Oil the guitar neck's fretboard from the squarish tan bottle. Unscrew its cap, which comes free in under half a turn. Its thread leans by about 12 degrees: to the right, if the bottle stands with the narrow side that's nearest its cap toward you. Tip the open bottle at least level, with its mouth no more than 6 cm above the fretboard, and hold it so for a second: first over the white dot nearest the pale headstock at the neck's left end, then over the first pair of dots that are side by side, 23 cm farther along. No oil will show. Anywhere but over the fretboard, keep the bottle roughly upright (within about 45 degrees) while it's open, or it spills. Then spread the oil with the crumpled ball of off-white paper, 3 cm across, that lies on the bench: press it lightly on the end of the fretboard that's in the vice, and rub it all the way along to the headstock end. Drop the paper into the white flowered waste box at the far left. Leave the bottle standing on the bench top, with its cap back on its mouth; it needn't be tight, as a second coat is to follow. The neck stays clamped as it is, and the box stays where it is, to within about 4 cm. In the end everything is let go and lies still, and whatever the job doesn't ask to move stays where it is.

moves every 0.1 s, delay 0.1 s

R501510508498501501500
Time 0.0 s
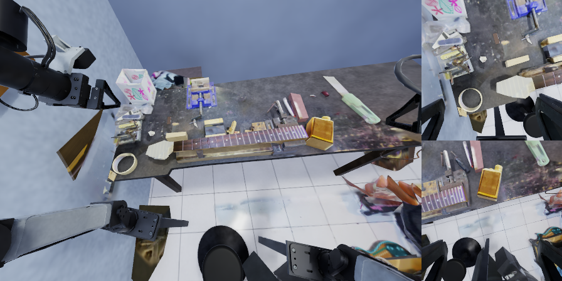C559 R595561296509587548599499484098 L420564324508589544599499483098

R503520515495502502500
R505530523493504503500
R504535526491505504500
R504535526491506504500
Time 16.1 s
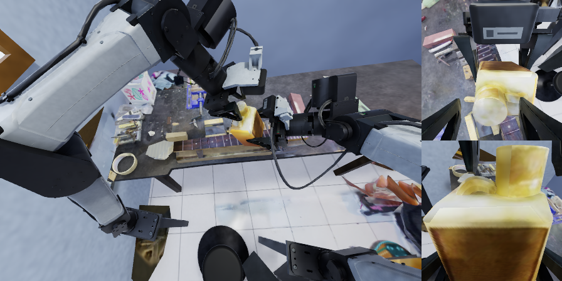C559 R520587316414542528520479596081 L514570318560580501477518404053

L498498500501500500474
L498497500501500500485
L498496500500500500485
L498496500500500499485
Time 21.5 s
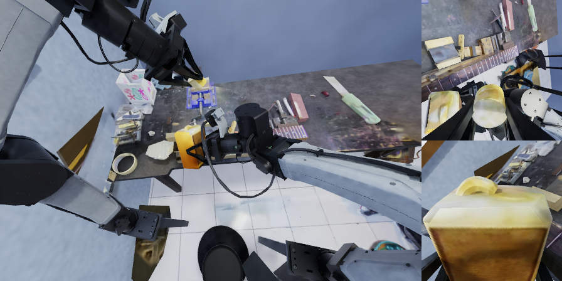C559 R478597306407534514533561572081 L487553327561577516579442481032

R496507493477500497490
R495499494477499498490
R495496494477498498490
R496496495477498498490
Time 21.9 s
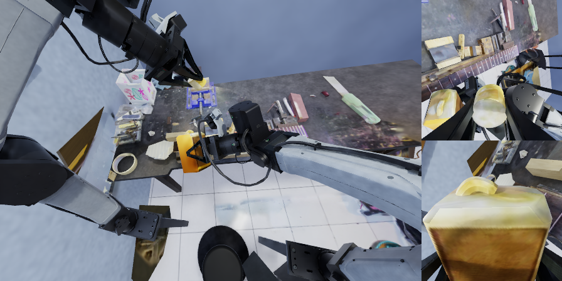C559 R478600303409542504538576553081 L487553327561577516579442481032

R497496497477499498490
R497494499477499498490
R497493500477499498490
R497492501477499499490
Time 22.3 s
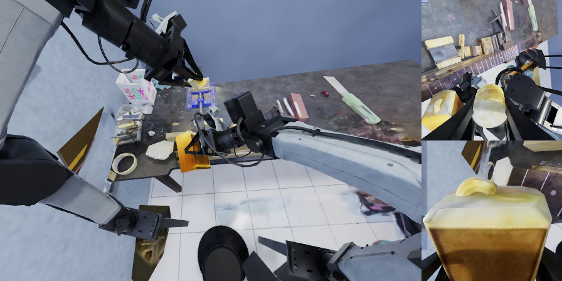C559 R478598302412547493543585531081 L487553327561577516579442481032

R497492501476499499490
R497494501476498499490
R496496501476498499490
R496497502481498500490
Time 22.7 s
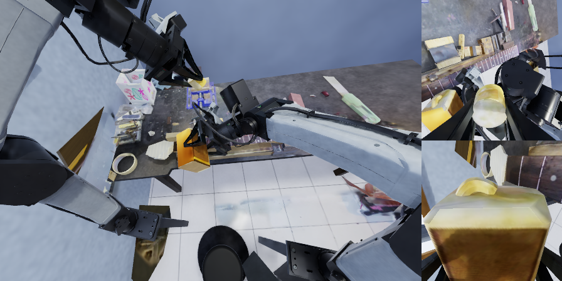C559 R478596303414548482547588507081 L487553327561577516579442481032

R496498501484498501490
R497499499490498502490
R497500498494498503490
R498501497496498503490
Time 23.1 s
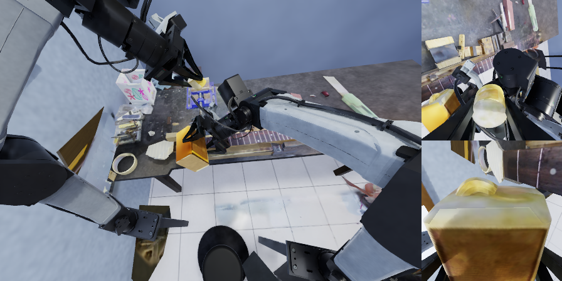C559 R477595304415546476549587495081 L487553327561578516579442481032

R498502497497498502490
R499502498498498502490
R499502498498498502490
R499502499
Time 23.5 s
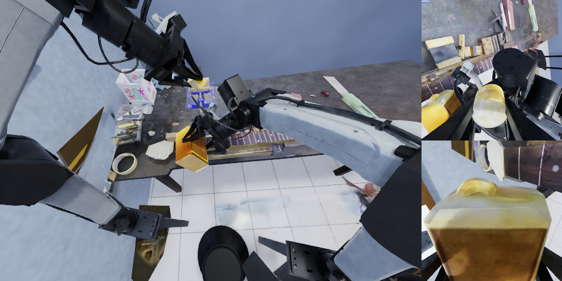C559 R477595304414545474548587493081 L487553327561578516579442481032

hold
hold
hold
hold
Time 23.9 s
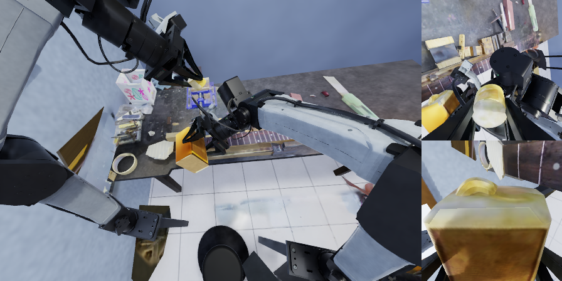C559 R477596304414544473547588492081 L487553327561578516579442481032

hold
hold
hold
R509501500504502501490
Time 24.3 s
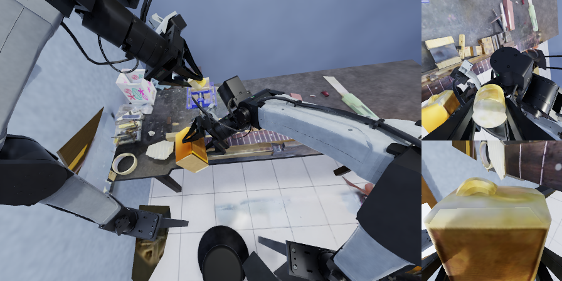C559 R477595304414543473547588493081 L487553327561578516579442481032

R517502500508503502490
R532504497513506503490
R543501493518508503490
R532494493515506502490
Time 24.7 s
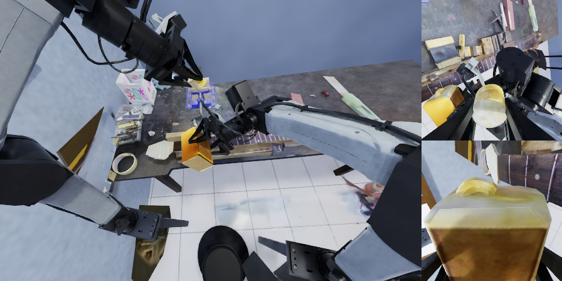C559 R482598305412542480543590499081 L487553327561578516579442481032

R533494495513506501490
R535500497513507502490
R540504496511508501490
R542501498507509502490
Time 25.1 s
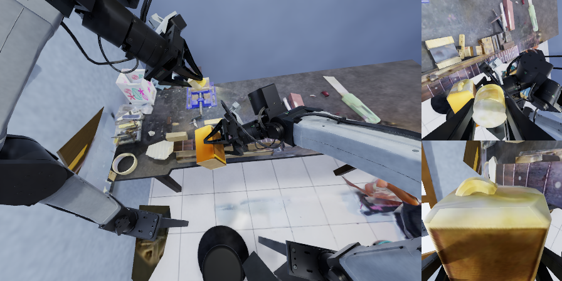C559 R493597306409540492539591509081 L487553327561578516579442481032

R542499498505508502490
R540498497502507503490
R540497496497507504490
R539497494492506504490
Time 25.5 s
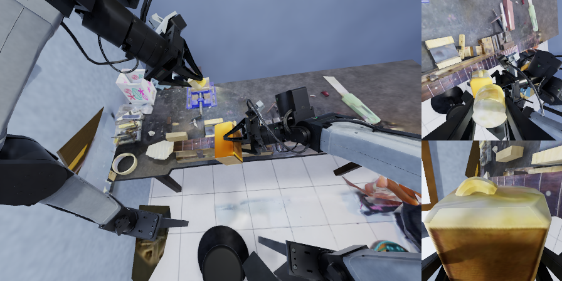C559 R507597309408538504538592508081 L487553327561578516579442481032

R536497493491505505490
R530495495492504505490
R523493495493503505490
R518493496494502504490
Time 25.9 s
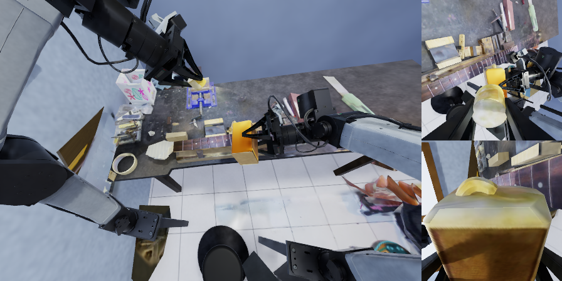C559 R520598309407536507535593492081 L487553327561578516579442481032

R514491499496501504490
R510493501497500503490
R508496501497500503490
R507499500497500502490
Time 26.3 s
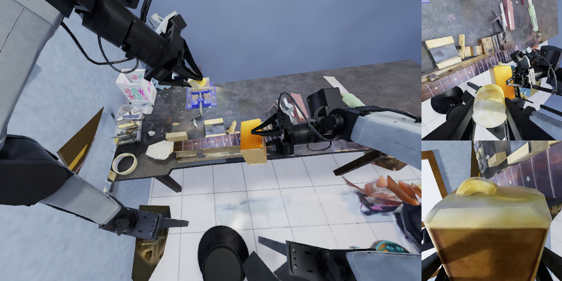C559 R525596309406534507532593484081 L487553327561578516579442481032

R507498500497501502490
R507498501497501502490
R507498500496501503490
R504499500497500502490
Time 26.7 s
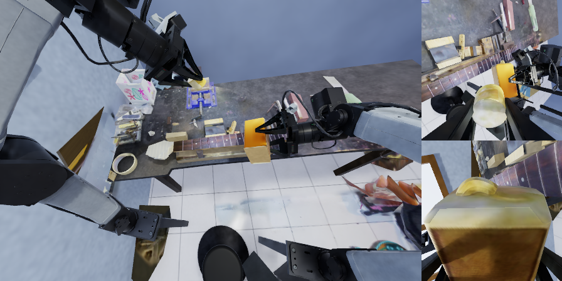C559 R528595310406533507531593480081 L487553327561578516579442481032

R501499499
R499499498
R499499497
R499500497
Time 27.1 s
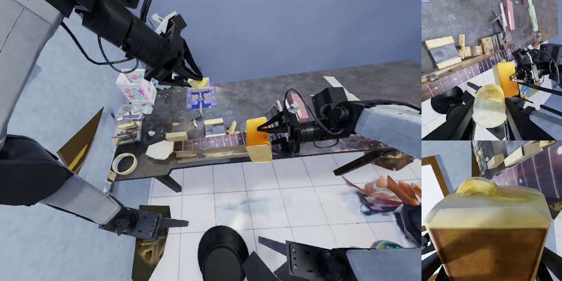C559 R529595310406533507531593479081 L487553327561578516579442481032

R499500497
R499500498
R499500498
hold
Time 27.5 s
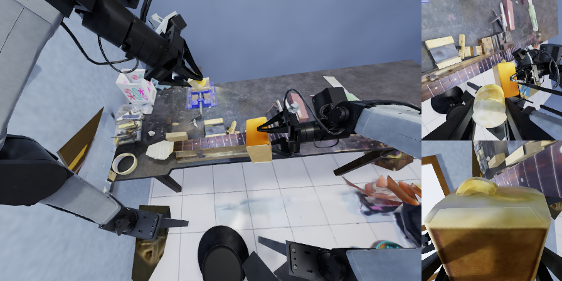C559 R529595310406532507530593479081 L487553327561578516579442481032

hold
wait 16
R500501498504500500490 L509503496499503500490
R500501497509500499490 L518506493499506501490
R500500497514500498490 L529510489498509501490
